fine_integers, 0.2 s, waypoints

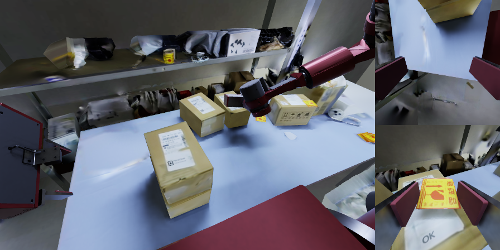R 625 -495 136, 83 -38 -40, -42 -91 0, 52. L 367 157 249, 30 -25 -92, -95 -1 -31, 92. Base. Head -22 42. Camera 90 -22 556, 69 -27 -67, -37 -93 0
62524,-49532,13610,23977,-5252,15624,5233,36704,15658,24894,-21098,21834,-6154,9179,0,0,0,-3814,7340

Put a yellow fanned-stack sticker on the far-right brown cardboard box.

62744,-48973,13610,23977,-5252,15624,4803,36621,15645,24813,-21174,21803,-6298,9154,0,0,2,-3767,7308
